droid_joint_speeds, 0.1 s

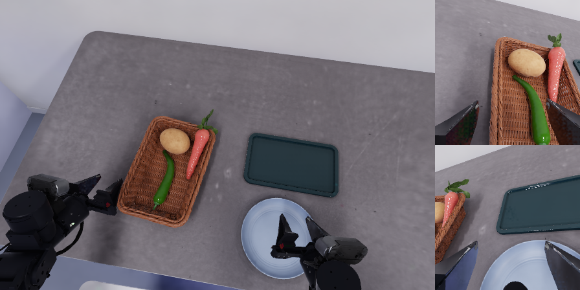R joints 38 50 21 3 17 32, 271 -155 151, 85 30 -44, 13 -92 -38, 67. L joints 9 50 23 -3 23 -8, 299 275 153, 84 -28 -47, -13 -94 32, 66. Camera 132 -2 773, 43 6 -90, 14 -99 0

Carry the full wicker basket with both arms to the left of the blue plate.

[0.22, 1.25, 1.10, -0.53, -0.16, 0.56, 0.36, 0.07, 1.14, 0.99, -0.64, 0.26, 0.23, 0.36]
